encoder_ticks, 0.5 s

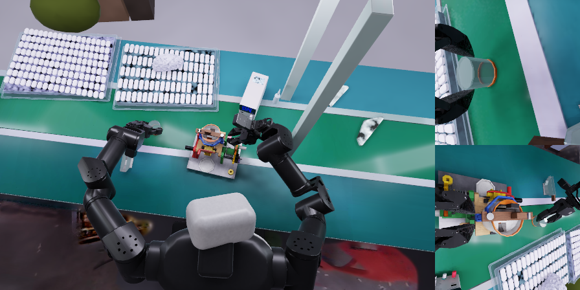R joints -42 -25 40 -98 9 53 69, 516 -32 185, 15 59 -79, 98 -21 3, 18. L joints -65 44 -85 -52 -108 -31 10, 617 357 36, 50 -18 -85, 35 94 1, 62. Camera 49 -5 1389, 34 2 -94, 5 -100 0
1575,1763,2500,928,2147,2655,2835,18,1312,2549,1079,1455,824,1698,2166,62

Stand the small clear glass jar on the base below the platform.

1575,1763,2500,928,2147,2655,2835,19,1279,2598,1088,1372,843,1647,2137,21
